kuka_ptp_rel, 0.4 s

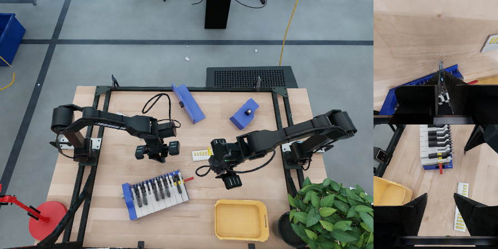R joints 12 88 65 -38 -3 -4, -83 -99 139, -14 46 -88, 96 28 -1, 54. L joints 8 100 60 -38 23 -86, -25 122 54, -35 -22 -91, 6 -98 21, 9. Camera -293 -2 1013, 42 2 -91, 1 -100 -2

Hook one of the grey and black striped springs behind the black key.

R: GRIP(55.3)
L: PTP_REL {A1 3.93, A2 9.70, A3 3.74, A4 3.47, A5 17.96, A6 -7.47}
L: GRIP(0.0)
